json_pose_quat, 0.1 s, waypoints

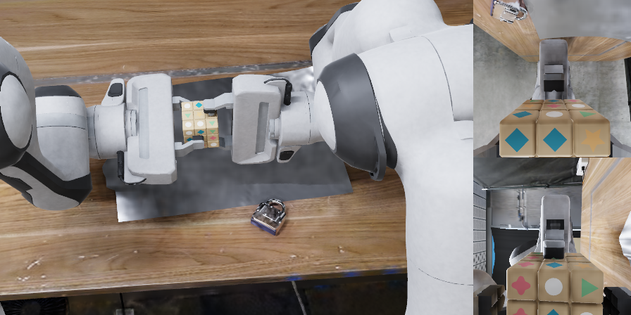R 490 -2 188, -1 100 2, 1 2 -100, 78. L 489 21 189, 0 -100 1, 100 0 1, 56. Camera -182 14 1080, 56 -5 -83, -9 -100 0
{"right": {"position": [0.490, -0.002, 0.188], "rotation": [0.715, -0.699, -0.006, -0.001], "gripper": 0.078}, "left": {"position": [0.489, 0.021, 0.189], "rotation": [0.504, 0.499, 0.497, -0.500], "gripper": 0.056}}

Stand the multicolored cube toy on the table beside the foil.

{"right": {"position": [0.491, 0.001, 0.185], "rotation": [0.708, -0.706, 0.000, -0.001]}, "left": {"position": [0.490, 0.021, 0.189], "rotation": [0.499, 0.503, 0.499, -0.498], "gripper": 0.015}}
